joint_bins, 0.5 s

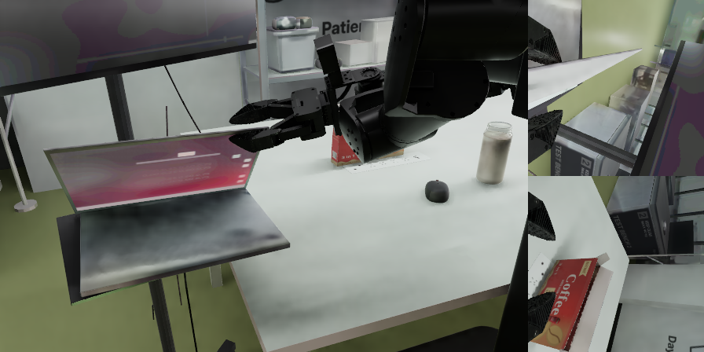R joints 41 -37 16 -130 -13 5 0, 309 -91 254, 77 54 -34, 58 -81 1, 62. L joints 59 18 -5 -123 21 -48 77, 114 490 303, 32 93 -20, 92 -26 30, 52. Camera -593 638 542, 87 -25 -42, -30 -95 -5

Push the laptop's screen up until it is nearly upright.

128 128 128 128 128 128 128 166 125 120 137 110 129 164 130 126
